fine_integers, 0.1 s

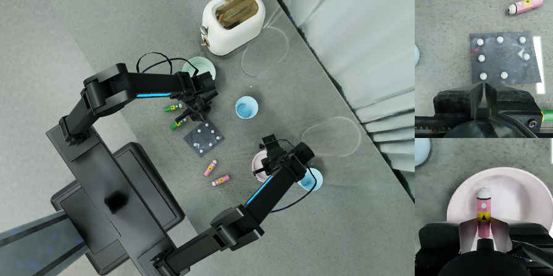R 484 -206 32, 2 8 -100, -97 26 0, 17. L 371 64 43, -2 -50 -86, -100 1 2, 3. Camera 304 -56 1131, 4 5 -100, 82 -58 0
48365,-20645,3157,-18739,24394,814,1741,37120,6363,4275,19148,-19232,5003,310

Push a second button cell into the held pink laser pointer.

48341,-20654,3043,-18772,24447,787,2962,37123,6368,4276,19154,-19233,4992,284
